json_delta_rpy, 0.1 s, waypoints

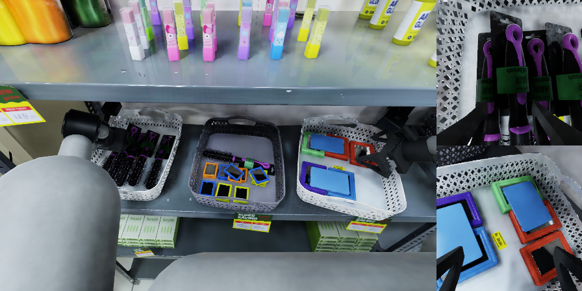R 457 -338 129, 64 38 -67, 68 -69 26, 86. L 558 379 56, 59 -2 -80, -13 -99 -7, 43. Base. Camera 64 62 547, 70 0 -72, 0 -100 0

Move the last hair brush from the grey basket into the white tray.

{"right": {"position": {"x": 0.7, "y": -0.1, "z": 0.1}, "rotation": {"roll": 0.3, "pitch": -0.1, "yaw": 0.4}, "grip": 0.97}, "left": {"position": {"x": 0.0, "y": 0.0, "z": 20.0}, "rotation": {"roll": -0.7, "pitch": 0.3, "yaw": -0.4}, "grip": 0.48}}
